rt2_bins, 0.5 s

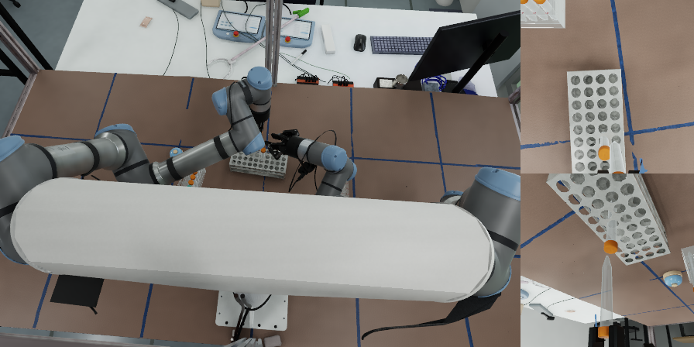R 503 -25 272, 49 68 -54, -81 58 0, 36. L 555 21 245, 0 0 -100, 99 -15 0, 20. Camera -151 -27 1394, 42 3 -91, 7 -100 0

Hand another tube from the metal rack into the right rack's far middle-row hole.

0 128 128 128 128 128 128 150 109 117 167 128 128 65 255
